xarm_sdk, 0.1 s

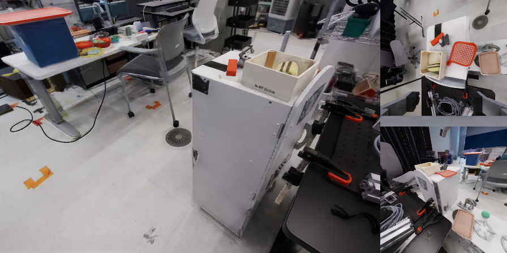R 459 -109 208, -6 44 -90, 5 -89 -44, 77. Camera 360 537 239, 50 -57 -65, -75 -66 -1
arm.set_servo_cartesian([458.6, -108.8, 208.3, -153.7, 1.8, 4.3])
arm.set_gripper_position(837)

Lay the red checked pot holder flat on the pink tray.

arm.set_servo_cartesian([499.7, -141.5, 180.0, -145.4, 1.5, 6.0])
arm.set_gripper_position(806)
